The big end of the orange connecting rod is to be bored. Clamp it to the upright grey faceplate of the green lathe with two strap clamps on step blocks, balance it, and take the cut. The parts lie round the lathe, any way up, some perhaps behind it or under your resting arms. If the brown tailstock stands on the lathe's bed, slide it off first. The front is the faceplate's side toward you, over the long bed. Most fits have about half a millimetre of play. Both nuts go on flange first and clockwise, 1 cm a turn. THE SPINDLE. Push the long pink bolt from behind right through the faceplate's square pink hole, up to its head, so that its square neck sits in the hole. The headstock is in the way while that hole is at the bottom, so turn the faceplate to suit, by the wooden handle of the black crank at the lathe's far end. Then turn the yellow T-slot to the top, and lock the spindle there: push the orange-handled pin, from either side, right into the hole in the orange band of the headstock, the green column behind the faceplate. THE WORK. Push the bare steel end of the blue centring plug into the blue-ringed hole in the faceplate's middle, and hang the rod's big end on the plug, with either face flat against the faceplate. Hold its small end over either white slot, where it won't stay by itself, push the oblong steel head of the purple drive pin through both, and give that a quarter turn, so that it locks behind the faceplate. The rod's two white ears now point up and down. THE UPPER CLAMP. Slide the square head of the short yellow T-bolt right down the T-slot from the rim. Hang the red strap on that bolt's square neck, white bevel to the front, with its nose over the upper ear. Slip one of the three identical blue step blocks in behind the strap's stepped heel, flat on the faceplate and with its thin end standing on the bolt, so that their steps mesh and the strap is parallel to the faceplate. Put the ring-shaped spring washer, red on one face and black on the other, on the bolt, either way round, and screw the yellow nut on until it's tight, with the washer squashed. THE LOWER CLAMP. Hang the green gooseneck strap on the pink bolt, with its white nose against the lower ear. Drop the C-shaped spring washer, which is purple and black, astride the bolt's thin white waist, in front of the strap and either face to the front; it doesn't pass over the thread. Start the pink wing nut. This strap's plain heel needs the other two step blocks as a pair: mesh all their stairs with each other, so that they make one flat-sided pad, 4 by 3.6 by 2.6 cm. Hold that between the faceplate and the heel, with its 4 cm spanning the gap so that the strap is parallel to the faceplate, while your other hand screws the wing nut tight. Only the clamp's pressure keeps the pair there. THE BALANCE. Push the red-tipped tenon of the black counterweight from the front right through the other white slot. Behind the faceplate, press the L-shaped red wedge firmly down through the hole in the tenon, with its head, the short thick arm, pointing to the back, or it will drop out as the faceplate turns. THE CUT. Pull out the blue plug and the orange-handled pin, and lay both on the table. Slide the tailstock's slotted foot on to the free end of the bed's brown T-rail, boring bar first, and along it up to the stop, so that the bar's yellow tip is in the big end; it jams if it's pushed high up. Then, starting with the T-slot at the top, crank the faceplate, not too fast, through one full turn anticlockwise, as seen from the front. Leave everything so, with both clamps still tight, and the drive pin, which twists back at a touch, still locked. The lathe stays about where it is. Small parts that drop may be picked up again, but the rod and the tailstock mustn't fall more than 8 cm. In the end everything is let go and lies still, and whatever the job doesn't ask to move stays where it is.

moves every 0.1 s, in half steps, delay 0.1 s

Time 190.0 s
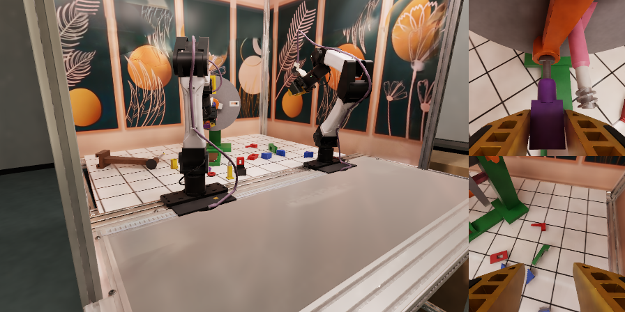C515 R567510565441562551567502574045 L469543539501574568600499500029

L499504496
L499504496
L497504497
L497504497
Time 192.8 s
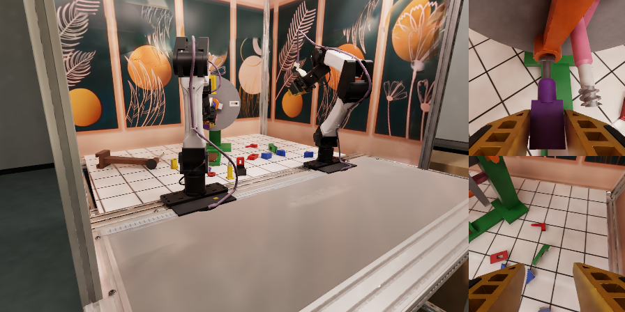C515 R567510565441562551567502574045 L468543539502574567600498499029

L501506496
L501506496
L501506496
L501506496
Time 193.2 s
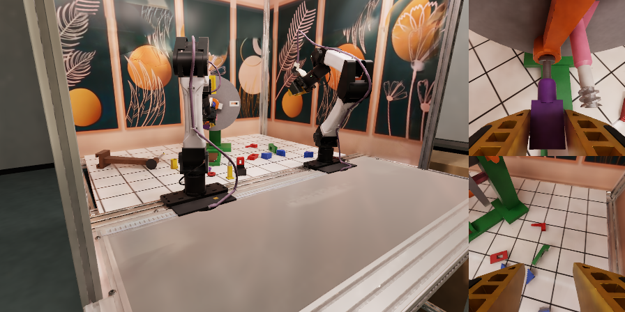C515 R567510565441562551567502574045 L468543539502573568600498499029

L501506496
L501506496
L501506496
L501506496
L501506496
L501504496
L501504496
L501504496
L501506496
L502502493
L506500490496498501490
L503500487497498495490
L497500482498498486490
L497502480497498474490
L499502482499498465490
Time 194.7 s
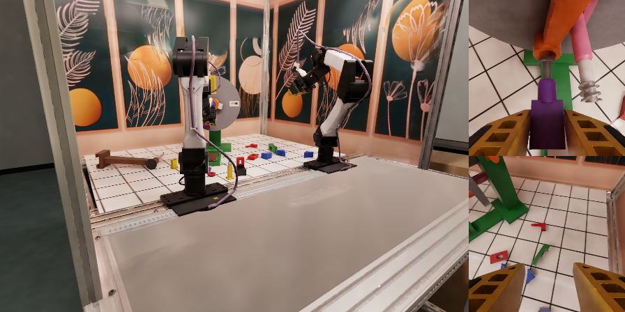C515 R567510565441562551567502574045 L468544538503574567600496499030

L501498487499498457490
L507486496506500451490
L514460515515502447490
L518452522519504446490
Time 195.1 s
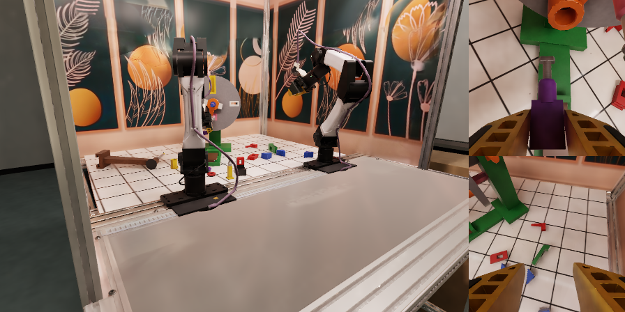C515 R567510565441562551567502574045 L465550532514578561598479504030

L519450526521504445490
L520452528521504445490
L518454530522504447490
L516452537524504450490
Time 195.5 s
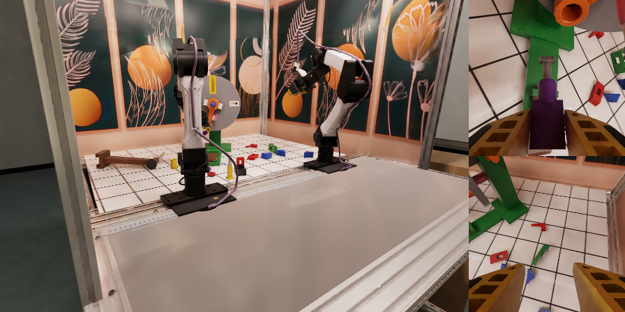C515 R567510565441562551567502574045 L466550530531573560589456508030

L514454540525504454490
L512454540526504456490
L510452541525504462490
L506450540525506469490
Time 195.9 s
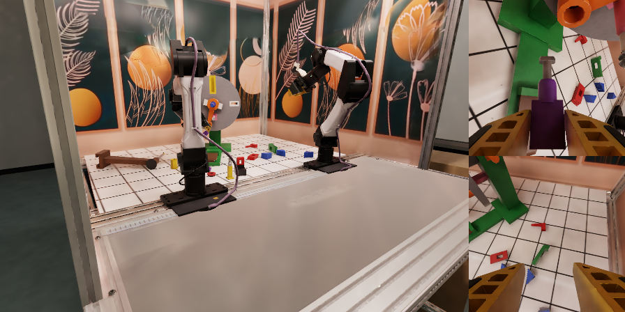C515 R567510565441562551567502574045 L467550530544565562578438510030

L509450543526506479490
L510452547525508485490
L509454549525506492490
L506454554524506496490
